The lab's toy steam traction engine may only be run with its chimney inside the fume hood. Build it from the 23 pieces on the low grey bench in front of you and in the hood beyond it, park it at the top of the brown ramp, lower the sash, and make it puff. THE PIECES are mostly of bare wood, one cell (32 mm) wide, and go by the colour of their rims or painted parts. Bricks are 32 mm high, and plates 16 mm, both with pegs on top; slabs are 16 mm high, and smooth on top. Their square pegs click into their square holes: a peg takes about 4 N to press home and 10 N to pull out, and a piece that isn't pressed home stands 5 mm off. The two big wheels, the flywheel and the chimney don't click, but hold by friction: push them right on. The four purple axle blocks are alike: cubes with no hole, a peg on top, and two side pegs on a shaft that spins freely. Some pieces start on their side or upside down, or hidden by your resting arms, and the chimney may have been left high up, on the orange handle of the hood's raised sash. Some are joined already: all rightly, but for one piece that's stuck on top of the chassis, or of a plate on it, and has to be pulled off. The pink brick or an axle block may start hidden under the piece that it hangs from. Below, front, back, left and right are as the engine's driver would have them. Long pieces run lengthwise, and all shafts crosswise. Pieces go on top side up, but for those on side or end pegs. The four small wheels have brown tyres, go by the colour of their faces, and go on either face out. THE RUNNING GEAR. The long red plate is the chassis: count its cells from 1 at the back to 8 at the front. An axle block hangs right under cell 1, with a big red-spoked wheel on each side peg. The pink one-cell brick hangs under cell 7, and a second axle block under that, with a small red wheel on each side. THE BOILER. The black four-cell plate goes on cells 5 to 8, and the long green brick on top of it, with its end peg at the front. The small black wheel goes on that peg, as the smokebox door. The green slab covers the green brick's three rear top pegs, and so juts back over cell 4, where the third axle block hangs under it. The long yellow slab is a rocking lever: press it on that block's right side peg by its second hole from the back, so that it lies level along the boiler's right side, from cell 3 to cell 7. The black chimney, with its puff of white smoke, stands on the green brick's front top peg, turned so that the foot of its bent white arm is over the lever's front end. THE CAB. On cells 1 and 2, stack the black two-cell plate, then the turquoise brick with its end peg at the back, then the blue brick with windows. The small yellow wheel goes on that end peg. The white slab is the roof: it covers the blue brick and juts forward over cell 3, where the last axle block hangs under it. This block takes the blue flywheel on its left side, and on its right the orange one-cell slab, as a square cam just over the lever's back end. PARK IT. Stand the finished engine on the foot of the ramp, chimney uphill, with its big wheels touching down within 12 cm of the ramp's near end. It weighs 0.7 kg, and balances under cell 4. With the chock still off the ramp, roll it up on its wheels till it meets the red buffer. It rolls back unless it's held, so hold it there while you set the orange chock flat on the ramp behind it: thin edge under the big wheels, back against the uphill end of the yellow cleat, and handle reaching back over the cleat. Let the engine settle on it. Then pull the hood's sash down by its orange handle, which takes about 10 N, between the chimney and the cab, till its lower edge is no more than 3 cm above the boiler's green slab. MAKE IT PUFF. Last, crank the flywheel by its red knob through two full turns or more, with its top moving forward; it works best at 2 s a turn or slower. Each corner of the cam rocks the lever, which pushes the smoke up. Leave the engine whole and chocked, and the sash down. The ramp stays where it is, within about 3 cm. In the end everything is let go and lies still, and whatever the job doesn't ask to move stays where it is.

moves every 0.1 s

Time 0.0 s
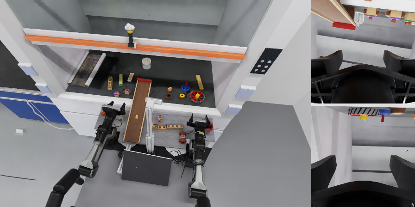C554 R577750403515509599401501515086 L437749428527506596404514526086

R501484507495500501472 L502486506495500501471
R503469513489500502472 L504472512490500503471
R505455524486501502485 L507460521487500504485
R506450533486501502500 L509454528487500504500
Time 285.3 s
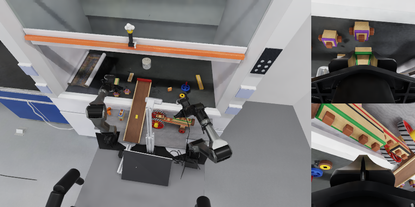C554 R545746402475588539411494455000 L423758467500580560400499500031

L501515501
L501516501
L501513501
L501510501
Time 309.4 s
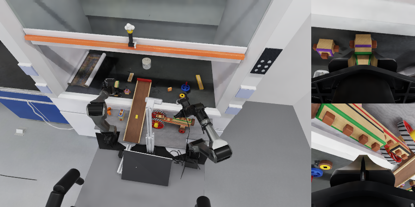C554 R545746402475588539411494455000 L422766468499579561400500498031

L500508500
L500508499
L499508499
L500506499
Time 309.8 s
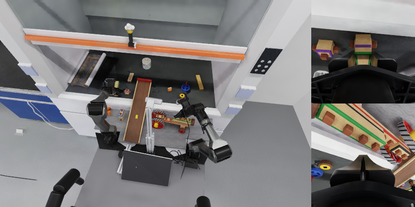C554 R545746402475588539411494455000 L422767468499579561400500498031

L500505499
L500505498
L500505498
L500504498
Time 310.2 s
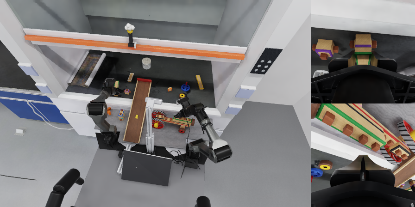C554 R545746402475588539411494455000 L422767468499579561400500498031

L500504498
L500504498
L500504498
L500503498
L500503498
L500503498
L499503498
L500503498
L500503499
L500503498
L500503499
L500500499
L500497498
L500496498
L500495497
L501495497
L501497496
L501498496
L500500497
L500501497
L500503497
L500504497
L500506496
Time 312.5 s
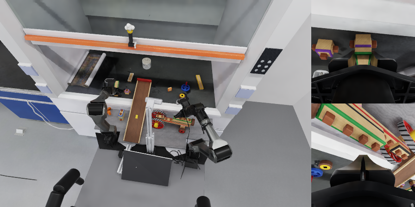C554 R545746402475588539411494455000 L422767468499579562400500497031

L500505496
L500505496
L500505496
L500505496
L500505496
L500505496
L500505496
L500505496
L500505496
L500505496
L500505496
L500505496
L500505496
L501501496
L500497496
L500496495
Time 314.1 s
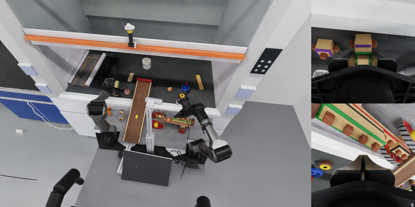C554 R545746402475588539411494455000 L422767468499579562400500497031

L500495494
L501496494
L501497493
L501498493
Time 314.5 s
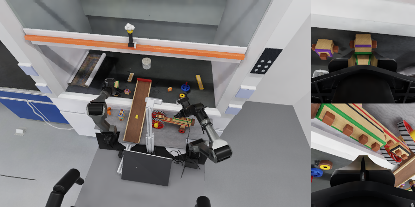C554 R545746402475588539411494455000 L422767468499579562400501497031

L501500493
L501502493
L501503493
L501504493
